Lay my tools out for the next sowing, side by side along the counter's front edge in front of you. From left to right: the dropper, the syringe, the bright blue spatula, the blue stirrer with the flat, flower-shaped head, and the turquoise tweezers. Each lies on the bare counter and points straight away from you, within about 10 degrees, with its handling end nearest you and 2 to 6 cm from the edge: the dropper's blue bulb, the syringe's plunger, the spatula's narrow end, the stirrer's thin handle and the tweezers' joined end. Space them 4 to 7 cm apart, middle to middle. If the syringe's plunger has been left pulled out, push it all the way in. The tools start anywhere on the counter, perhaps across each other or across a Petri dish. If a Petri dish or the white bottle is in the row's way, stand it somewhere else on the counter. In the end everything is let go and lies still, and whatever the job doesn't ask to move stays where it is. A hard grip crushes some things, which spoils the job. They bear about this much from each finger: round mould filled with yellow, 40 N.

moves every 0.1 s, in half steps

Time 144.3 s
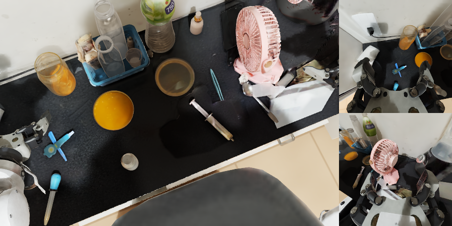C575 R586672336431524568570499572121e619687220 L419672293482558580597497524120e415683183

R494500492495500494460
R488502484492500491460
R464500454477496472460
R442504429459494455460
R418502411450490442460
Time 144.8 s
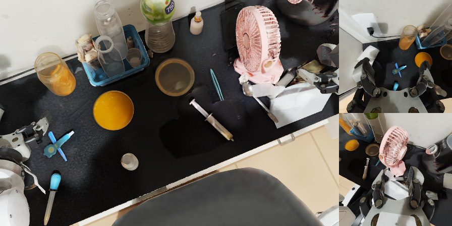C575 R578674325439554558569501572056e628676224 L419672293482558580597497524120e415683183

R409504406446488436473
R400504416446486434489e584314668
R397506430447488432500e534270716
R394516442445488432500
R387514450447488432500e372258723
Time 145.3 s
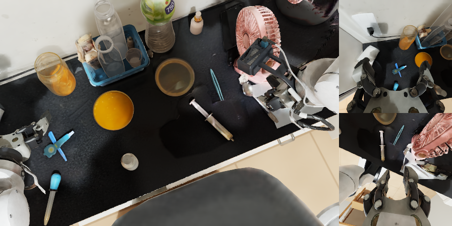C575 R553676306478596515564503576038e636632264 L419672293482558580597497524120e415683183

R381522473459496448500e334300674
R376526495474502461500e316354629
R410550538489522480500
R439570567497540495500
R485586587496556499500
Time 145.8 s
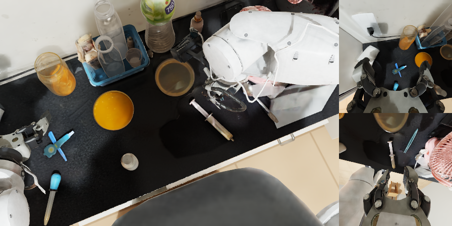C575 R530687314498600500579501562038e605609291 L419672293482558580597497524120e415683183

R517590597496562499500e470526525
R530592582497554497500e480528519
R527590564499540496500
R514582531498522499500
R507572510498508499500
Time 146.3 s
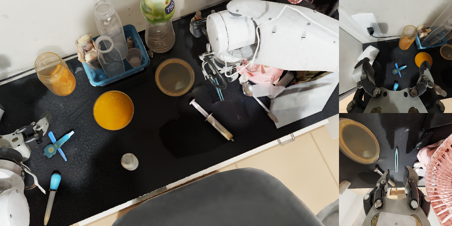C575 R534708330499600499595501530038e600617296 L419672293482558580597497524120e415683183

R502544501
R501524498
R498508499e493492502
Re494490500
hold
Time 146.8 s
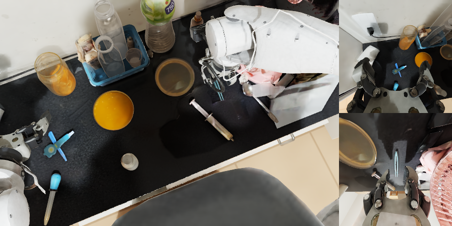C575 R534713329499600498595502530038e599619297 L419672293482558580597497524120e415683183

hold
hold
R500504500
R499510496
R500510494
R500510492
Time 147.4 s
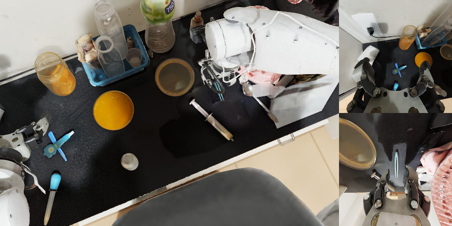C575 R534714329499600499595501530038e598619297 L419672293482558580597497524120e415683183

R500512492
R500510492e494492500
R500510494e492490500
R501510498
R501508496
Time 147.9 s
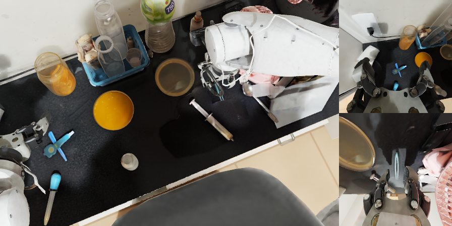C575 R534716328499600499595501530038e598618297 L419672293482558580597497524120e415683183

R499510496
R499514496
R499510498
R501508498e489488501
R500508500e489486501
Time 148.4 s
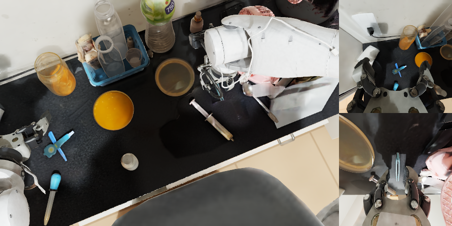C575 R534719327498600498595502530038e597618298 L419672293482558580597497524120e415683183

R504506501
R500506500
R500508500
R501510498
R500500500
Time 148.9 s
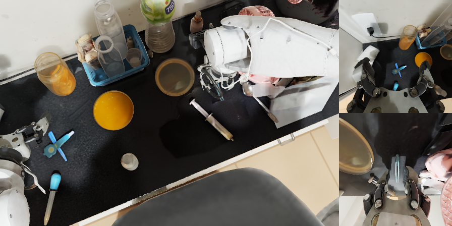C575 R534719328499600499595502530038e596618298 L419672293482558580597497524120e415683183

R500500500
hold
hold
R501500498500500500462
R501500498500500500462
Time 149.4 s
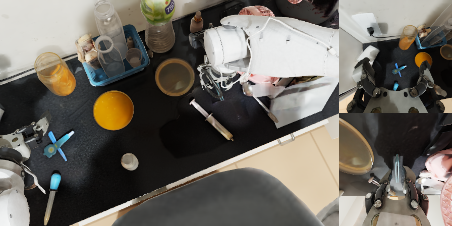C575 R534719328499600499595502530016e595618298 L419672293482558580597497524120e415683183

R500500500500500500476
R500498500500500500493
R500498500500500500493
R500500500500500500493
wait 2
R500490500
R500482500
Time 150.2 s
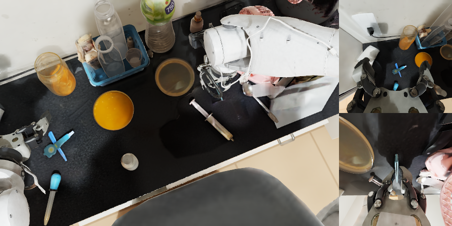C575 R534718328499600499595502530008e596617298 L419672293482558580597497524120e415683183

R499462502
R500448500
R495460494502480501493
R493480488502462501493
R489494474500440500493e485470495
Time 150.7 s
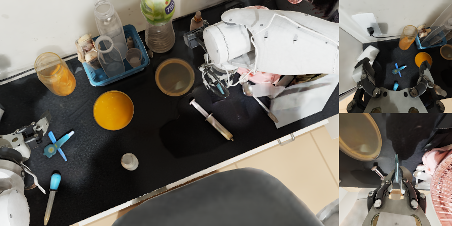C575 R533711326499600499590502543008e596612296 L419672293482558580597497524120e415683183

R483496466500424500493e480470496
R484498462501418498493
R484500462501416498493
R485500460501416498493
R483498459500416500493
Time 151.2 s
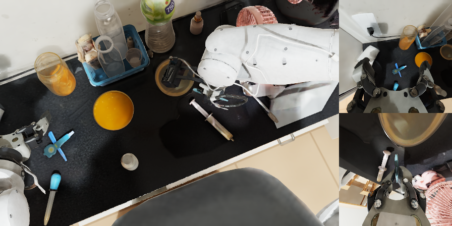C575 R528710316500600498528502596008e592606295 L419672293482558580597497524120e415683183

R483498459500416500493
R482500461500416500493
R480500461500416500493
R480498461500418500493
R479498458500416500493e496508505
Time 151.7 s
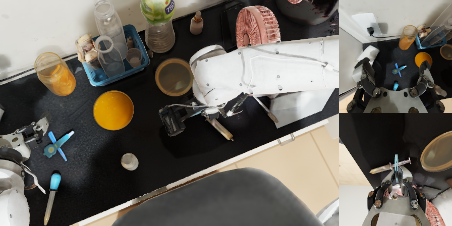C575 R524710307502600499452502588008e589604295 L419672293482558580597497524120e415683183

R479500458500416500493e498516508
R479506456498418501493
R479508458498416501493
R479508456498416501493
R480508455498418501493
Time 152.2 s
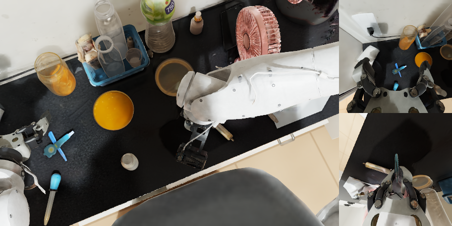C575 R520711298502600500406502534008e588610298 L419672293482558580597497524120e415683183

R480510455498418501493e459470496
R481510457500416500493e450458492
R491506468503426497493
R492506471501438496493
R495504482499466498493e462464487
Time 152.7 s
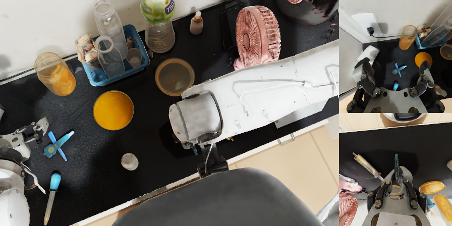C575 R515714288501600500406501465008e580605297 L419672293482558580597497524120e415683183

R498502491500488500493e466456482
R503500503
hold
hold
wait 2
R499504502
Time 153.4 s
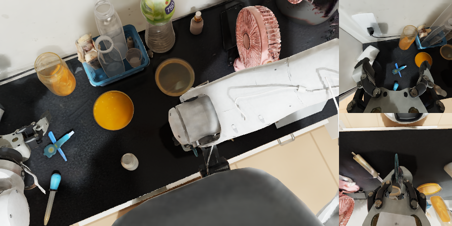C575 R515714288501600501407501462008e576600295 L419672293482558580597497524120e415683183

R499508504
R499520504e467486492
R499530502e457484491
R504522507501500496519
R503514505501500498519
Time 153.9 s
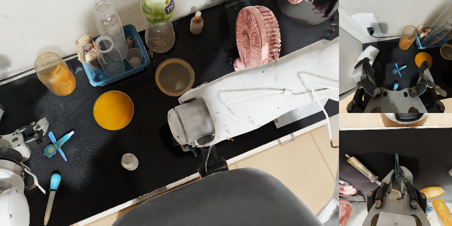C575 R515718289501600501407502462016e570598294 L419672293482558580597497524120e415683183

R500508500500500500515
R500504500e485490494
Re486488492
R501500502
R499500502
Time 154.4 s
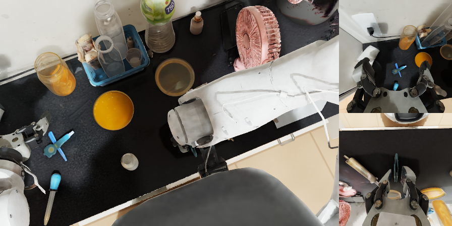C575 R515719288501600501407502462025e568597293 L419672293482558580597497524120e415683183

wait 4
R500492500
R500484500
R496450499500502500500
R491422495500506500500e505434454
R454400486501524502540e482424441
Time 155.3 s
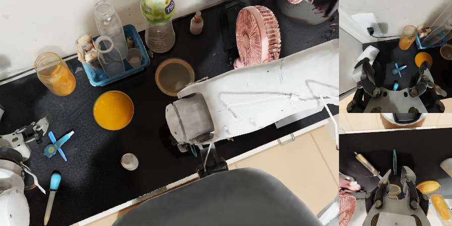C575 R513708287502600499405502468032e567589287 L419672293482558580597497524120e415683183

R427392479504540501540
R395394467506552502528
R379400458504560501510e403432390
R374426455504564501500e378444368
R372448460508566500500e376470368
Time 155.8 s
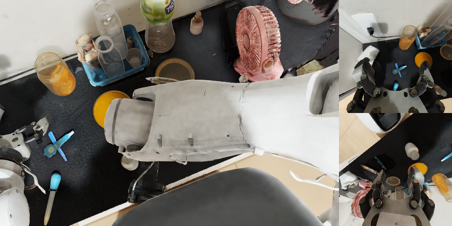C575 R488687276501600497402502518066e550576267 L419672293482558580597497524120e415683183

R402496471506550500500e398504414
R447510489504524499500e446514470 Le500500500
R471526493502516499500
R479530492500512500500
R495530496e490522533
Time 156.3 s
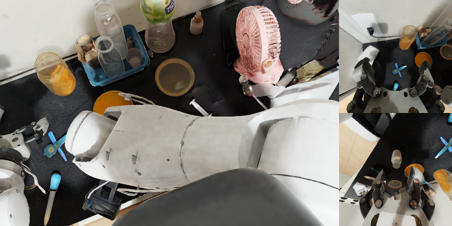C575 R476690273501600500408501538066e536578258 L419672293482558580597497524120e415683183

R501514502e506516537
R498506493
R499502496
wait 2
R500502500
R500504500
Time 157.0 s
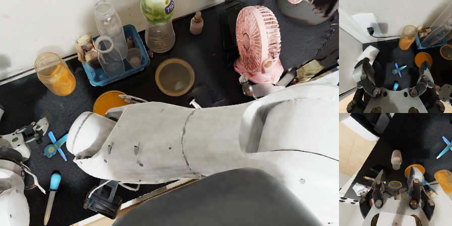C575 R476692273501600500408501539066e537580263 L419672293482558580597497524120e415683183

R504518501e508518538
R507528504e510526551
R507540498
R505544497
R506546500
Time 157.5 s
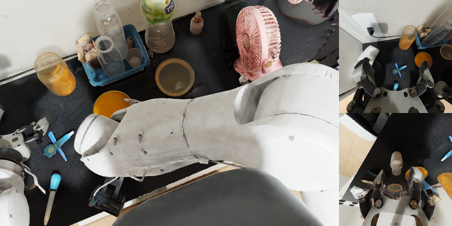C575 R477700273501600500408501539066e537585270 L419672293482558580597497524120e415683183

R504546499e498542543
R504542499e500544548
R498536493
R499522496
R500514500
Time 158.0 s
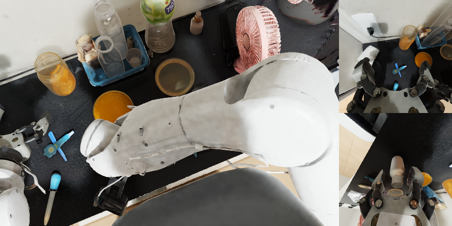C575 R477708273501600499408501539066e536592277 L419672293482558580597497524120e415683183

R502508501500500500460e508520523
R502504501500500500460e511520526
R499502498498500499460
R499500498500500500460
R501500498500500500460
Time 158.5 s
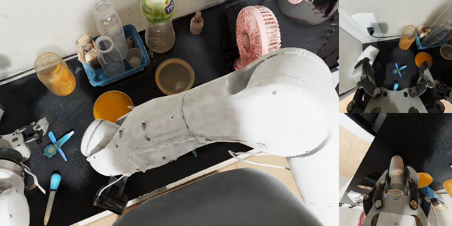C575 R477708273501600500408501539041e537595280 L419672293482558580597497524120e415683183

R501500498500500500460
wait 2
R500492500
R500484500
R501466511
R503452520e529486508
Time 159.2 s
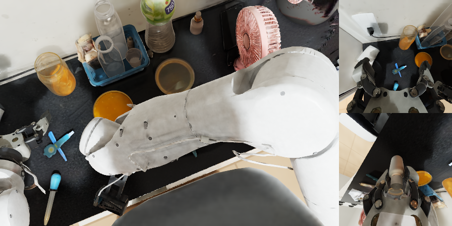C575 R478706273502600499408502539041e538593279 L419672293482558580597497524120e415683183

R507464554e538500526
R510482578
R520496604
R523500615
R523504619
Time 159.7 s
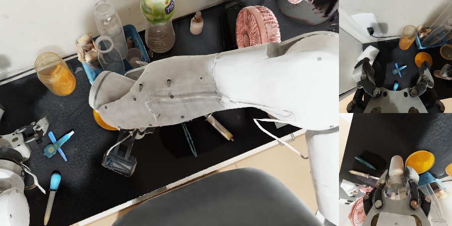C575 R482700297502600500407502538041e548596287 L419672293482558580597497524120e415683183

R523504615
R520510595
R518510582e474490482
R513508550e472488481
R506502529
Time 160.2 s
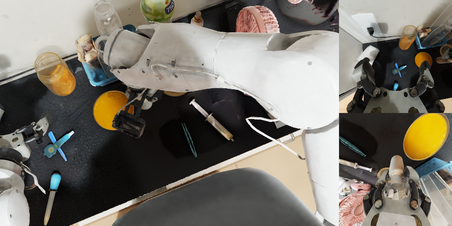C575 R486703314501600499408502539041e547598288 L419672293482558580597497524120e415683183

R501500511
R500500506
R501500502
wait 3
R501504502
R501508502
R500522500
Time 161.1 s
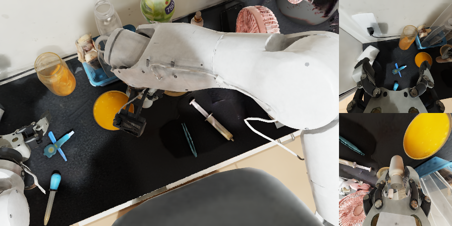C575 R486704316501600500408501539041e547598288 L419672293482558580597497524120e415683183

R500532500e470502487
R500526500e468496480
R505514506
R501504504502500501526
R500502500500500500526
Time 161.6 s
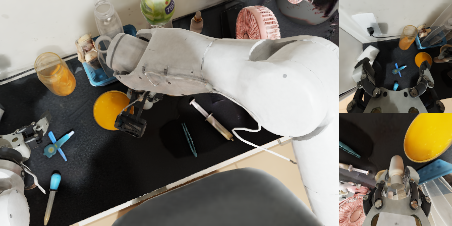C575 R486708316501600500408501539051e543598286 L419672293482558580597497524120e415683183

R501502498500500500523e487494488
R500500500500500500507e487494488
hold
hold
hold
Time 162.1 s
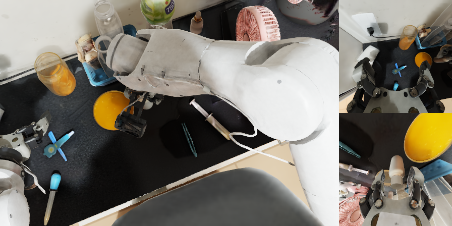C575 R486708316501600500408501539066e541598285 L419672293482558580597497524120e415683183

hold
hold
hold
hold
hold
R500490500
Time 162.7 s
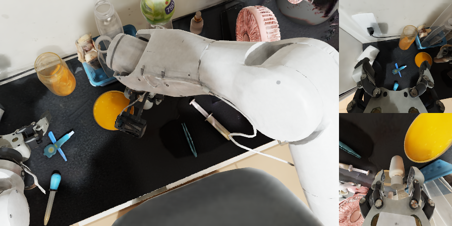C575 R486709316501600500408501539066e541598284 L419672293482558580597497524120e415683183

R500482500
R501450498
R499422498
R504416499499494502500e515450469
R516426496500488500500e520450468
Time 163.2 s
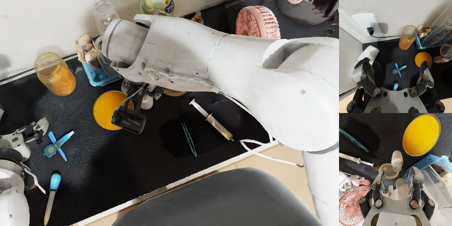C575 R487694315501600499407502536066e546589280 L419672293482558580597497524120e415683183

R559458484502462499478
R589482468502440501478
R613504448496428501486e598454491
R621514444496420501500e592456479
R634544448499420498500
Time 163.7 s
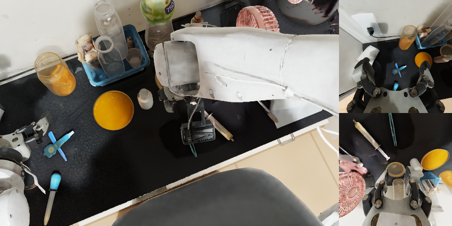C575 R508692308501600501402501482045e564579278 L419672293482558580597497524120e415683183

R630572447499420498500
R618584447497430497500
R601584455497442497500
R563558471498466499500
R531534480496488499500e512516516
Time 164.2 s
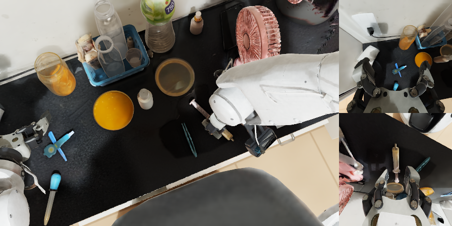C575 R534710298501600502428502431045e575580280 L419672293482558580597497524120e415683183

R508512494
R504506495
hold
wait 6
R499502502
R498506506
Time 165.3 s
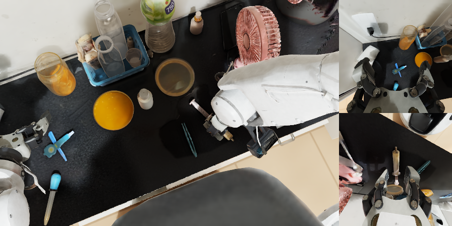C575 R535711297501600501429501429045e576582282 L419672293482558580597497524120e415683183

R498518508500498500500
R497530510
R499534504
R500534500
R501524498
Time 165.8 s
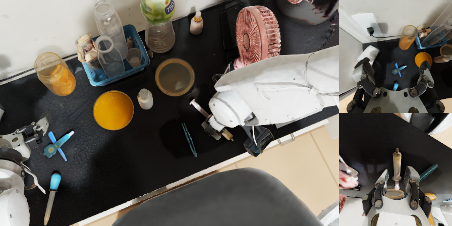C575 R534718298501600501430501429045e573586286 L419672293482558580597497524120e415683183

R500514500
R499506502500498500460
R499502502500498500460
R500500500500500500468
R500500500500500500484
